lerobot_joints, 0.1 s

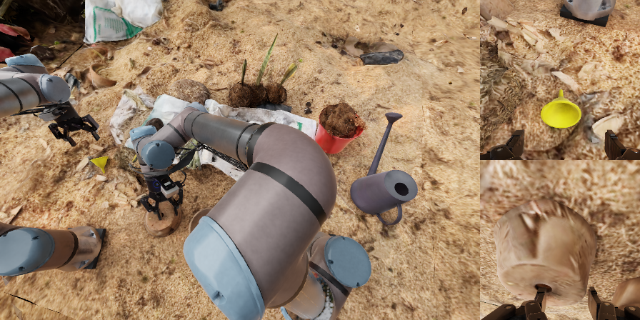R joints 140 -57 90 -86 -62 -160, 120 110 70, -71 -11 -70, 30 -94 -15, 51. L joints 85 -76 110 -96 -101 -20, 395 485 96, -48 -15 -87, -31 95 0, 88. Camera 46 -163 788, 38 2 -93, 2 -100 -1
{"right_j1.pos": 140.2, "right_j2.pos": -56.7, "right_j3.pos": 90.3, "right_j4.pos": -86.4, "right_j5.pos": -62.1, "right_j6.pos": -160.2, "right_grip.pos": 59, "left_j1.pos": 85.2, "left_j2.pos": -76.4, "left_j3.pos": 110.5, "left_j4.pos": -95.5, "left_j5.pos": -101.3, "left_j6.pos": -19.6, "left_grip.pos": 100}

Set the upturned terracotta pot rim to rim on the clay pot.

{"right_j1.pos": 140.3, "right_j2.pos": -56.4, "right_j3.pos": 90.5, "right_j4.pos": -86.9, "right_j5.pos": -62.1, "right_j6.pos": -160.2, "right_grip.pos": 59, "left_j1.pos": 85.2, "left_j2.pos": -76.4, "left_j3.pos": 110.5, "left_j4.pos": -95.5, "left_j5.pos": -101.3, "left_j6.pos": -19.6, "left_grip.pos": 100}
